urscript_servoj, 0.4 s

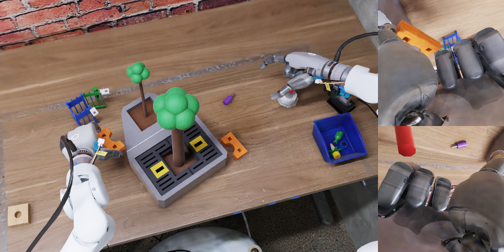R joints -41 -66 -25 -77 8 26 23, 575 -327 132, 1 58 -81, -99 13 8, 92, tips -72 -114 230, -71 -223 230, -26 -148 133, -5 -150 127, 11 -158 120. L joints 47 45 36 -129 48 55 -33, 537 166 108, 6 -15 -99, 89 46 -1, 76, tips -84 126 218, -85 218 217, -34 149 119, -15 153 120, 4 157 115. Camera 37 86 1112, 44 -13 -89, -29 -96 0
servoj([-0.7185, -1.1440, -0.4314, -1.3476, 0.1377, 0.4465, 0.4029]) # right
rq_move(7) # right
set_thumb([-0.072, -0.114, 0.230]) # right
set_index([-0.071, -0.223, 0.230]) # right
set_middle([-0.026, -0.148, 0.133]) # right
set_ring([-0.005, -0.150, 0.127]) # right
set_little([0.011, -0.158, 0.120]) # right
servoj([0.8282, 0.7940, 0.6293, -2.2432, 0.8459, 0.9612, -0.5677]) # left
rq_move(48) # left
set_thumb([-0.084, 0.126, 0.218]) # left
set_index([-0.085, 0.218, 0.217]) # left
set_middle([-0.034, 0.149, 0.119]) # left
set_ring([-0.015, 0.153, 0.120]) # left
set_little([0.004, 0.157, 0.115]) # left

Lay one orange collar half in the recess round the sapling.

servoj([-0.6551, -1.0372, -0.5373, -1.2535, -0.1505, 0.7890, 0.3679]) # right
rq_move(0) # right
set_thumb([-0.072, -0.115, 0.230]) # right
set_index([-0.071, -0.222, 0.230]) # right
servoj([0.5883, 0.6173, 0.7828, -1.9856, 0.8447, 0.8080, -0.5558]) # left
rq_move(164) # left
